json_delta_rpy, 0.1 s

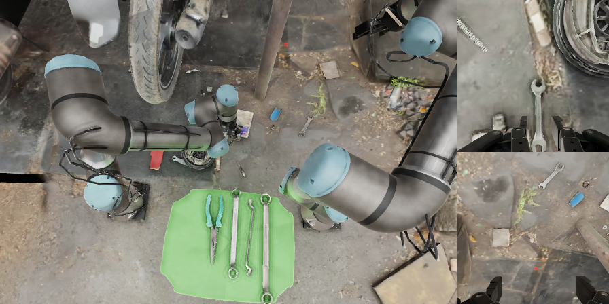R 510 -452 458, 43 13 -90, -27 96 1, 88. L 336 -5 31, 0 0 -100, 26 97 0, 33. Camera -150 -22 1049, 36 1 -93, 4 -100 1

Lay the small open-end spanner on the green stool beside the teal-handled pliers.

{"left": {"position": {"x": -0.5, "y": -0.3, "z": -5.7}}}
